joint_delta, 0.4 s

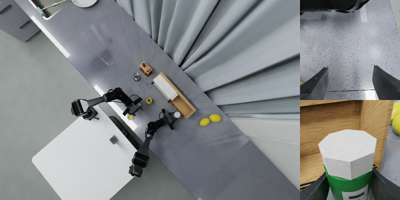R joints 28 116 -68 67 -46 -40, 507 -180 53, 93 -26 -26, -27 -96 0, 44. L joints -19 97 -80 -47 66 81, 312 25 112, 3 -71 -71, -100 -4 0, 55. Camera 358 -55 1299, 6 7 -100, 75 -66 0

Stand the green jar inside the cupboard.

R497500495491503500456 L500500500500500500499
